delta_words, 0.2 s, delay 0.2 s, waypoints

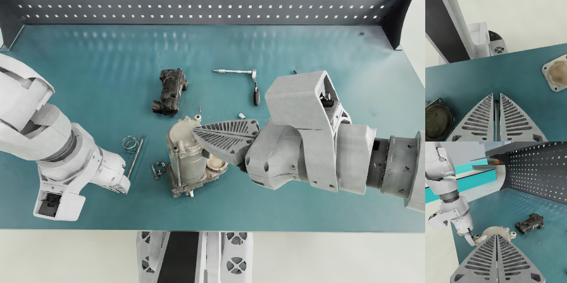R -23 318 172, -77 49 40, 53 16 83, 0. L -224 512 126, 0 100 -1, -98 1 18, 10. Camera 546, 0 90 45, 100 0 0

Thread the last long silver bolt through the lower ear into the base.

R right 0 tipaway 0 L right 16 up 78 away 12 tipnear 7 ccw 9 tipright 6 close 10
